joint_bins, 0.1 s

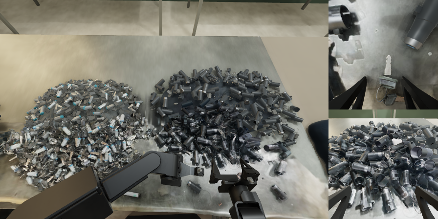R joints 5 4 -1 -105 -5 -1 32, 437 -226 97, 93 0 -38, -1 -100 0, 99. L joints 53 -9 -80 65 44 -40 -63, 416 -44 13, -1 -19 -98, -99 14 -1, 55. Camera 361 13 646, 46 -3 -89, -1 -100 2

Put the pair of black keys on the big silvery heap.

128 128 128 128 128 128 128 253 128 129 128 128 131 128 125 121
